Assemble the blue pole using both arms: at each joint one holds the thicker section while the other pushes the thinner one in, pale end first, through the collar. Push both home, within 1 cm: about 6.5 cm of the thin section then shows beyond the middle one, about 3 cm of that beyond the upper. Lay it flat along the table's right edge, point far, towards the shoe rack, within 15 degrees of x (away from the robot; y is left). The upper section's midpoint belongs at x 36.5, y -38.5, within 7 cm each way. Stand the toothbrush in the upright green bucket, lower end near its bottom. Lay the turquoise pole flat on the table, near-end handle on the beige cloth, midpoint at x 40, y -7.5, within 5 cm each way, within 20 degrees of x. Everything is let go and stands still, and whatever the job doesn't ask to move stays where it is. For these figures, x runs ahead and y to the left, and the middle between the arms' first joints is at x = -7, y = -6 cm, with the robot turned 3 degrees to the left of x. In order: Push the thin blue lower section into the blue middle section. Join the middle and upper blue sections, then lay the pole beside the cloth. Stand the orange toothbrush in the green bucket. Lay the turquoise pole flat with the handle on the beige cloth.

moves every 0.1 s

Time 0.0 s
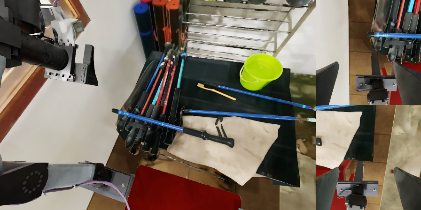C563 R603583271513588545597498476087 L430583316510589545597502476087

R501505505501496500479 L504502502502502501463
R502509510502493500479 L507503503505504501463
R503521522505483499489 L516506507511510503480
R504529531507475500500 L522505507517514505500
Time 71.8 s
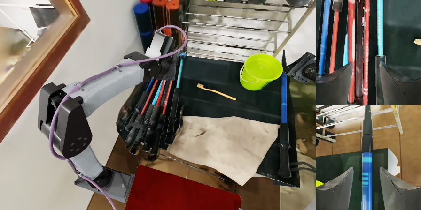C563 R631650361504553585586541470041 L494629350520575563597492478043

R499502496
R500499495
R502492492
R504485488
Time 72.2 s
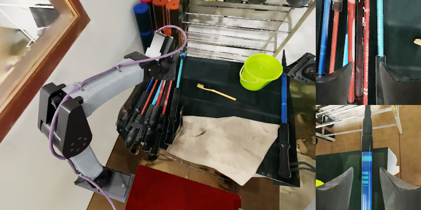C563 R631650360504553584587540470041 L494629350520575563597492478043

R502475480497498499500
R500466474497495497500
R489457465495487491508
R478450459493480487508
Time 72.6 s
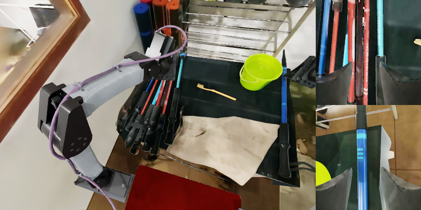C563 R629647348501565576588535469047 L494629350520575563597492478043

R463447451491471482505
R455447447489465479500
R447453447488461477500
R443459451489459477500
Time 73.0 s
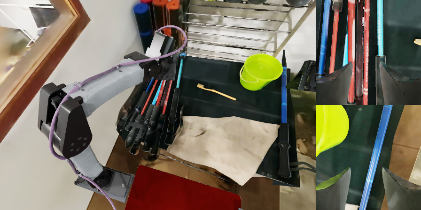C563 R618636330492579561598519489050 L494629350520575563597492478043

R441471466492460476500
R441480479495462477500
R434492500498465479500
R429500513501466481500
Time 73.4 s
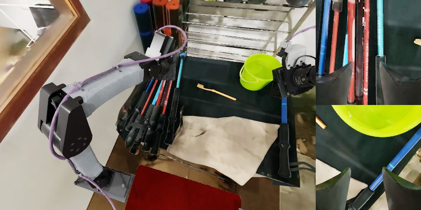C563 R596629322487587547596499529050 L494629350520575563597492478043

R427504524503468483500
R427507530503469484500
R428511537504470484500
R427512536504470485500
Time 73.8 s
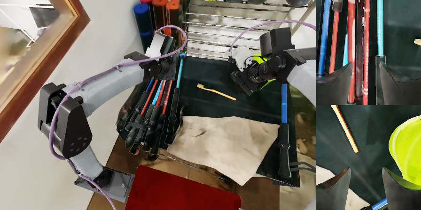C563 R566633332485589543574481565050 L494629350520575563597492478043

R434510532504473486500
R441506530504476488500
R459503524504483491500
R472501519504488494500
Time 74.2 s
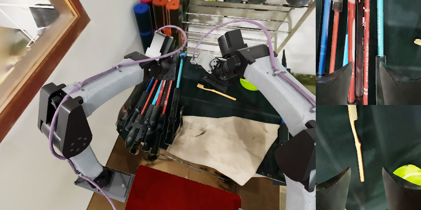C563 R547636339485590541553473581050 L494629350520575563597493478043

R487499512503493496500
R494498508502496498500
R496498505
R495499504
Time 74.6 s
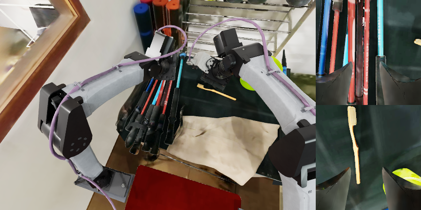C563 R546636341486590541548470582050 L494629350520575563597493478043

R495500504
R494500503
R495501502
R496500501
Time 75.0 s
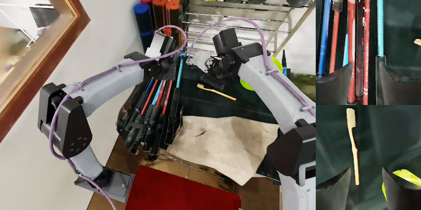C563 R545636342486590541548470582050 L494629350520575563597493478043

R497500500
hold
hold
hold
R499504500499500500478
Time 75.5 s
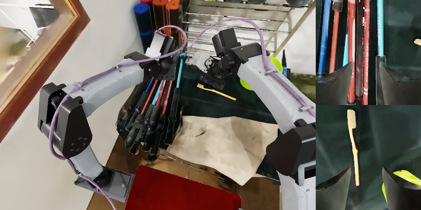C563 R545636342486590542548470582050 L494629350520575563597493478043

R500509500498500500478
R500520499496499499488
R500530498494498499500
R501535497493498499500
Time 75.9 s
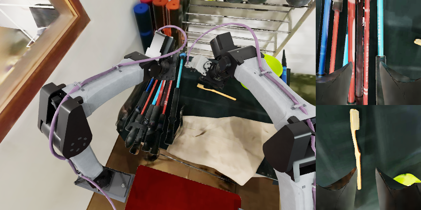C563 R545642342487592538547473584028 L494629350520575563597493478043

R501536496493498499500
R500530496494499499500
R500525496495499500500
R500518497496499500500
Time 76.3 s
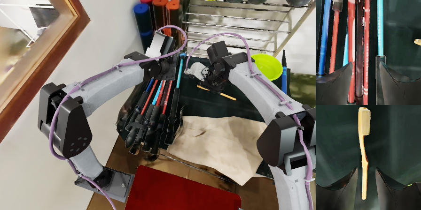C563 R545651341488594532546477586028 L494629350520575563597493478043

R500513498497499500500
R500508499
R499504500
hold
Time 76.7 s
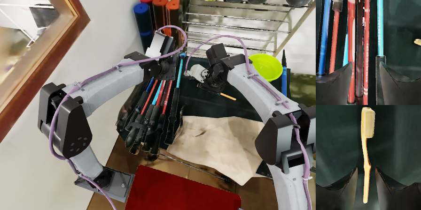C563 R545654340488595530545478586028 L494629350520575563597493478043

hold
hold
hold
hold
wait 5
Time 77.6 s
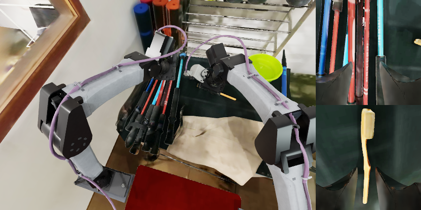C563 R545654340488595530545478587028 L494629350520575563597493478043

hold
R500502499500500501472
R501502499500500500472
R501501499500501500489
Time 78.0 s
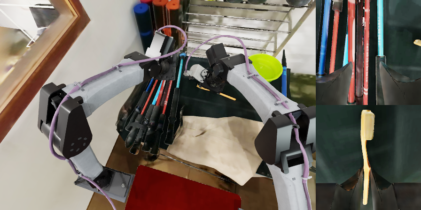C563 R545654340487595530545479587012 L494629350520575563597493478043

R502501499500501499489
R502497499500501500489
R502493500501501500490
R502483501503501501490
R502472502506501502490
R506456503509504506490
R510439504512508509490
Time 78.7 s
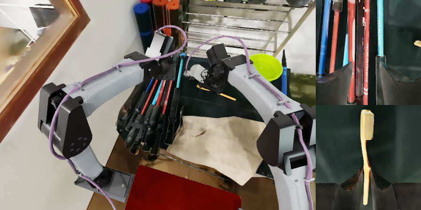C563 R545652340485594531546478586012 L494629350520575563597493478043

R520423505515515516490
R530415505517520521490
R537416501517524526490
R538421497515526529490
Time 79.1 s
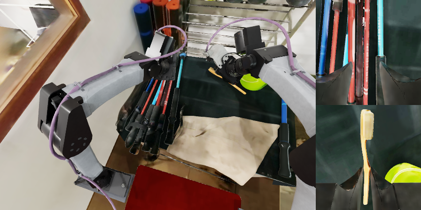C563 R555631343476582551566475571012 L494629350520575563597493478043

R536429497514526529490
R535434499515526529490
R536441506518526526490
R539446510519526524490
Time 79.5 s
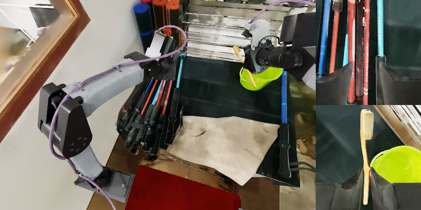C563 R569614347474562574588483545012 L494629350520575563597493478043

R542453516521527520490
R545458519522528518490
R546465519520528516490 L504503497
R548469518519528515490 L507506494499500501500
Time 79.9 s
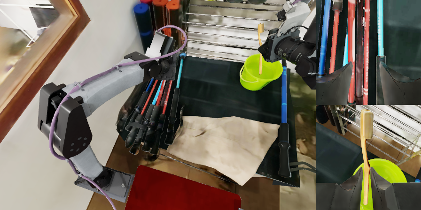C563 R583604357486536592598490518012 L494630350520575563597493479043

R543483515514525512490 L515514487
R536502512509521510490 L523521481498499501500
R525531507501516508490 L528527477497498501500
R518553504495511506490 L527529479497497502500
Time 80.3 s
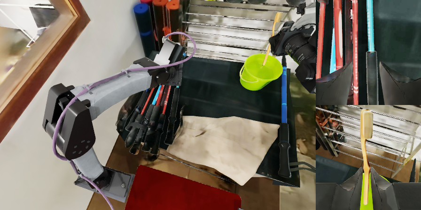C563 R591604362499523597600497502012 L500634345519575563597494478043

R513560501492508504490 L516527486497496502500
R511556500492507502490 L508524491497496502500
R511544499494506501490 L501530495495497504500
R510536499495506500490 L499538496494498505500
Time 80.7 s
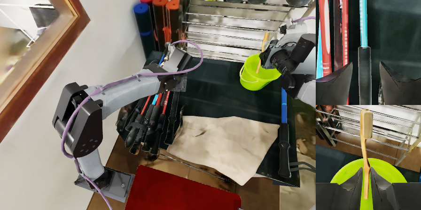C563 R592621362501531595600499500012 L503639342516577561598495480043

R509527499496505500490 L498541495493498506500
R509521499497505500490 L498539495493499506500
R508513499498504500490 L498528495495499504500
R508508499499504500490 L499520496497499503500
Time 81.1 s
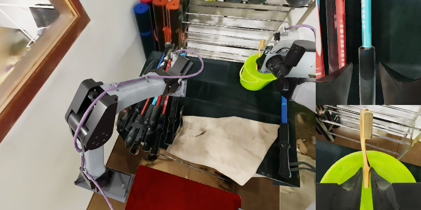C563 R592630363501536593600500499012 L502651341511582556598500480043

R508504499499504500490 L500512497
R508501499500504500490 L501509498
R508500499500504500490 L501509497
R508500499500504500490 L501509497
R508500499500504500490 L501508497
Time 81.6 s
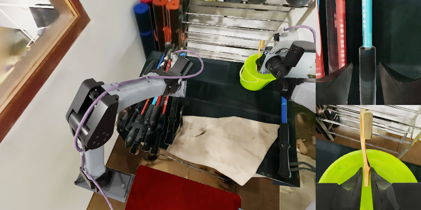C563 R592630363502536593600500498012 L502651341510582556598501481043

R507500499500504500490 L501509497
R506500499500503500490 L501507497
R504500499 L501504498
hold
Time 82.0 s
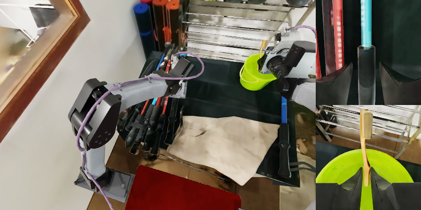C563 R594630362504536593600500495012 L502653340510583555598501481043

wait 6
R499498500
R499498500
hold
R499498500500500500519 L500500500499500500460
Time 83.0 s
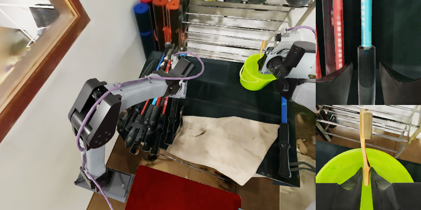C563 R594631362505536593600500495012 L502653340509583555598501481043

R499498500500500500519 L500500500499500500460
R499498500500500500516 L500500500500500500474
R499498500 L500500500500500500473
R499498500 L501498500500500500473
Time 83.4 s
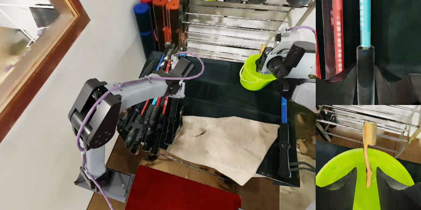C563 R594631362505536593600500495030 L502653340510583555598501481028

R499497500 L501496500
R499495498 L504490500
R499493497 L507485499
R500487493 L515477499
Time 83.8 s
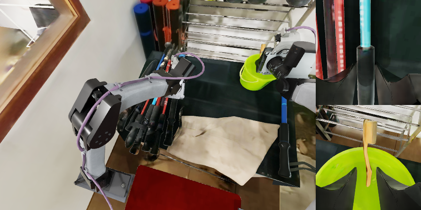C563 R594632362505538593600500495030 L501653338507585553598504481028

R500480489 L523468502502501497490
R499470483 L535463501504502495490
R499461480504500499500 L542461501505502494490
R500457473504500499500 L549467495505504494490
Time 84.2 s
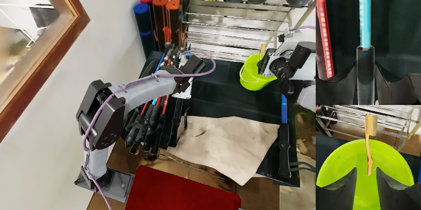C563 R593628357504539592600500495030 L507649336507586551598505479028

R500459466504500499500 L551475491505505494490
R501461460 L552481487505505495490
R501462456 L551483486504506495490
R501464458 L546486490504505495490
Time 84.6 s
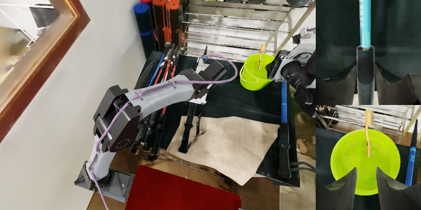C563 R593616342506537593600500494030 L524649328512586550595505470028

R500466460 L540488493504504495490
R499473470 L528493499504502495490
R498481478 L519497503504500495490
R499489489 L513497506505499495490
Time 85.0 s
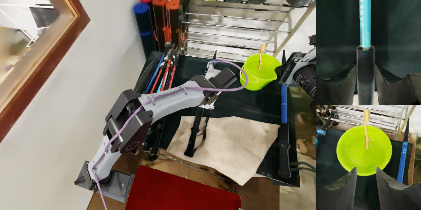C563 R593608333507536593600500493030 L531653325514586550594504466028

R499496494 L509497507504499495490
R499497497 L507497506504499496490
R498497497 L503500503502499498490
R498496497 L502499503
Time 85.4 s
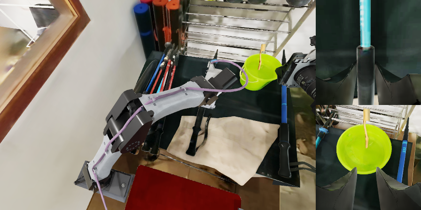C563 R593608333507536593600500493030 L533653326516584551594502466028

R498496497 L502498503
R499496498 L502498503
R499496499 L502498503
R499498499 L502498503
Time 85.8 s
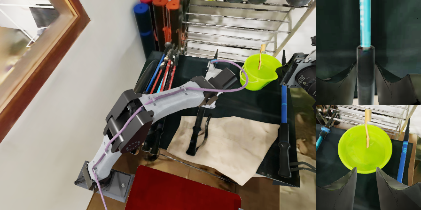C563 R593608332506535593600500494030 L533653326516584551594502466028

L501498502
L500499502
L500498501
L500498501501499500525
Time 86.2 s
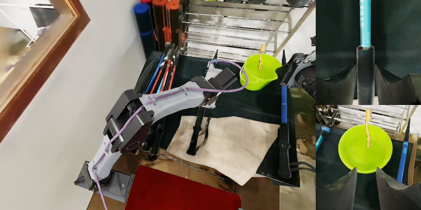C563 R592607332505535593600499495030 L533653326517584552594502467029

L500498501501499500525
L500498500501500500521
L500499498
L501496498
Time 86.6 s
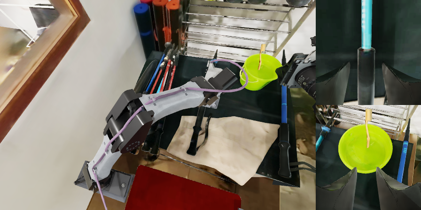C563 R592608332505535593600499495030 L533653327516583554595502468051

L501493498500501499500
L502483499501501497500
L503474499502501495500
L504459500504501493500
L505444501506501490500
L506431502507501487500
L506427501508501487500
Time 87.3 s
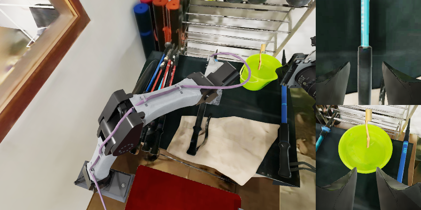C563 R592607332505535593600499495030 L534641328522579557595497468051

L504440500506501489500
L503454499505501492500
L502468499503501494500
L502475499502501495500
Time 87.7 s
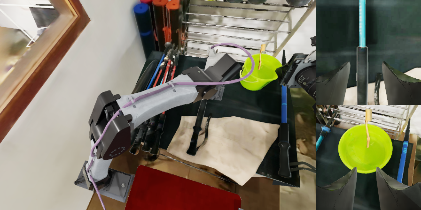C563 R592607332505535593600499495030 L535633328526576560594493468051

L501476499502501496500
L501476499502501496500
L501476499502501496500
L502476499502501496500
L502479499502501496500
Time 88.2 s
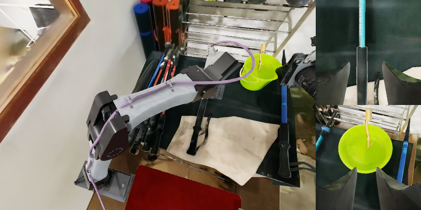C563 R592607332505535593600499495030 L535631328527575560594492468051

L502485499501501497500
L502493499
L502498499
L502500500
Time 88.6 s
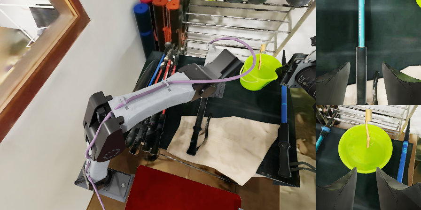C563 R592607332505535593600499495030 L535627328529574561594490468051

L502500500
L503499500
hold
hold
